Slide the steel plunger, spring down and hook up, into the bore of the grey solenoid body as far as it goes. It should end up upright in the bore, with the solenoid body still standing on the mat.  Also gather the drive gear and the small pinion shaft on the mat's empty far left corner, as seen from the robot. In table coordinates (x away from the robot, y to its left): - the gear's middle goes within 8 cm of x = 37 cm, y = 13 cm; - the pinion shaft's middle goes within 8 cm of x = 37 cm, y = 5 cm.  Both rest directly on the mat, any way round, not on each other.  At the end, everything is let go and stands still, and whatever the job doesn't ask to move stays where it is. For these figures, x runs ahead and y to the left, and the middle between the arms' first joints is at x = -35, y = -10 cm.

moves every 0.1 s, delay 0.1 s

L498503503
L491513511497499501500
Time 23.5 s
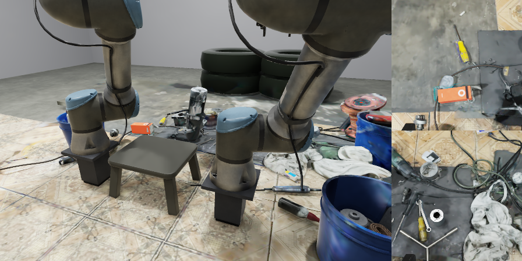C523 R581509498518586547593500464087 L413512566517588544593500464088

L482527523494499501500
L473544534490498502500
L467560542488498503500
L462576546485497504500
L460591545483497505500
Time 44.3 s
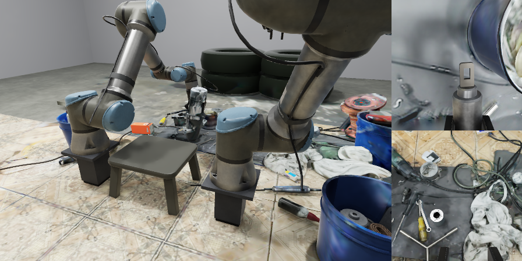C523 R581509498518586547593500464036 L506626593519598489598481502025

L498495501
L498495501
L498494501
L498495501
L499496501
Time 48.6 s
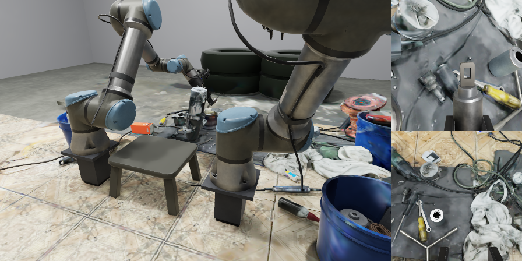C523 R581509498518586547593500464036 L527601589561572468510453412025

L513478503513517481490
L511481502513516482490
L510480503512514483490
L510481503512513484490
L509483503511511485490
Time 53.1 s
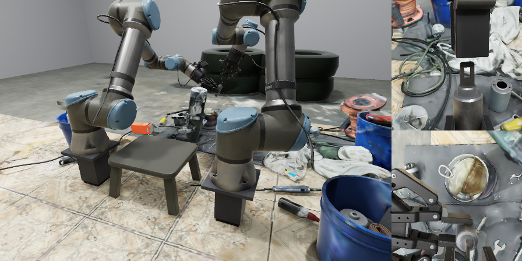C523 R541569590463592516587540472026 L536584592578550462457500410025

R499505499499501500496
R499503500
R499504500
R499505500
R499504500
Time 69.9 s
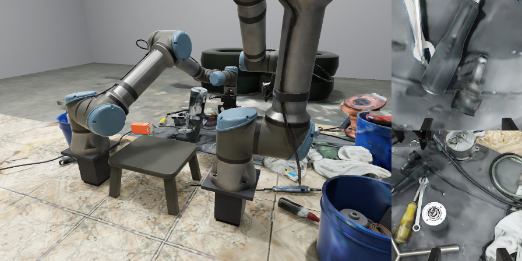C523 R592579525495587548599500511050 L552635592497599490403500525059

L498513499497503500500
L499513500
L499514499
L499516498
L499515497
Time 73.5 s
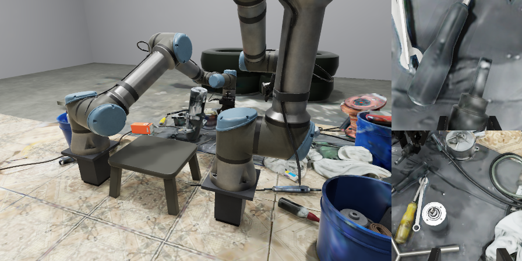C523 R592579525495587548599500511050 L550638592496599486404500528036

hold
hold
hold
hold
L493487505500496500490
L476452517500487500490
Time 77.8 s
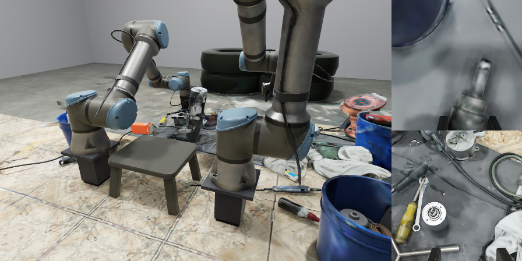C523 R592579525495587548599500511050 L490646622510599490428500431036

L501500501500500500527
L500500501500500500522
L500500501500500500509
hold
hold
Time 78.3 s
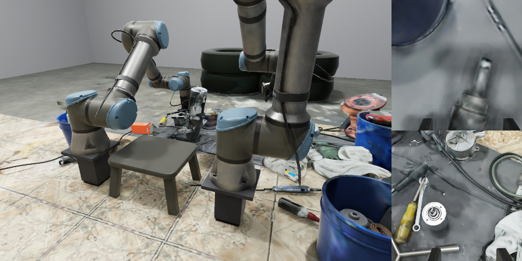C523 R592579525495587548599500511050 L490646622510599490428500431063

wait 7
L500494500
L500488500
L499482501
L499480502
L499481502
L499481502
L499481502
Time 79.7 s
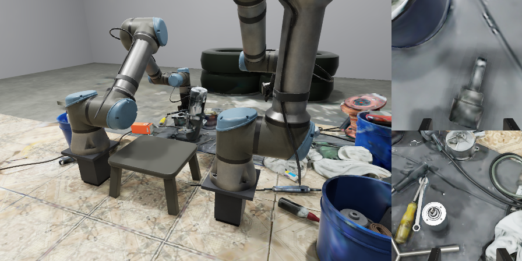C523 R592579525495587548599500511050 L490639622509599489428499431063

L499483502
L500490502
L500495502
L500497501
L500498501
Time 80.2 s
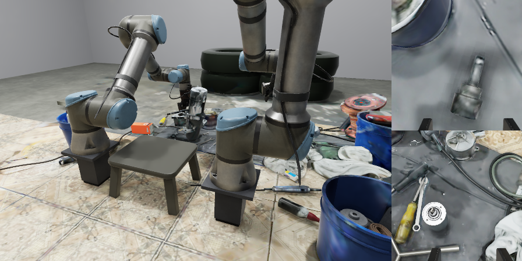C523 R592579525495587548599500511049 L489635623509599489428499431063

L500498501
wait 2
L489488502
L462463505
L430434505
L410418499
L413423491
L437446489
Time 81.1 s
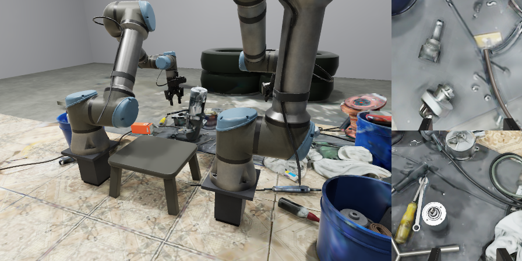C523 R592579525495587548599500511049 L469615624510599490428500430063

L470475493
L493495498
L500502499
L500502499
L500502499
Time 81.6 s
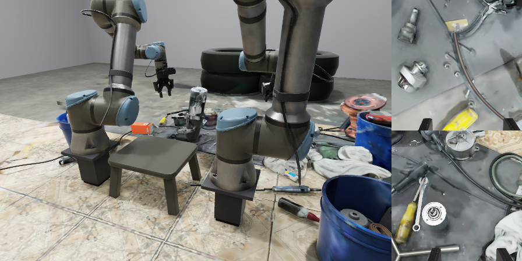C523 R592579525495587548599500511049 L454601622510599490428500430063

L500502499
hold
hold
hold
hold
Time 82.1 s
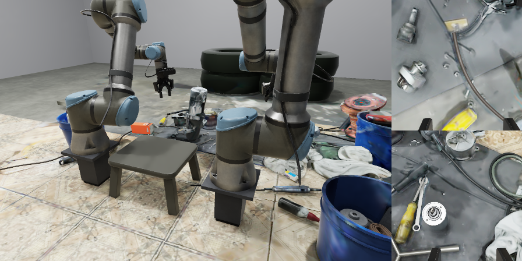C523 R592579525495587548599500511049 L454602621510599490428500430063

hold
hold
hold
hold
hold
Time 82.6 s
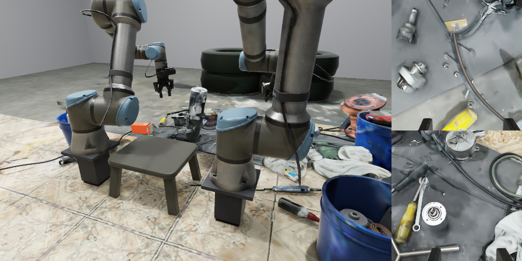C523 R592579525495587548599500511049 L454602621510599490428500431063

done
